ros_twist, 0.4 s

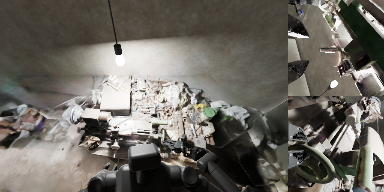R 266 -177 161, 50 76 -41, 70 -64 -32, 19. L 120 227 158, 72 -53 45, 13 74 66, 51. Camera -47 -5 1161, 62 -3 -78, -6 -100 -1

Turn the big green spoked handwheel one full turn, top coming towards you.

right_twist: {linear: {x: -0.008, y: 0.007, z: -0.065}, angular: {x: -0.46, y: -0.91, z: 0.12}}
right_gripper: {position: 0.015}
left_twist: {linear: {x: 0.000, y: 0.000, z: 0.000}, angular: {x: 0.00, y: 0.00, z: 0.00}}
left_gripper: {position: 0.050}
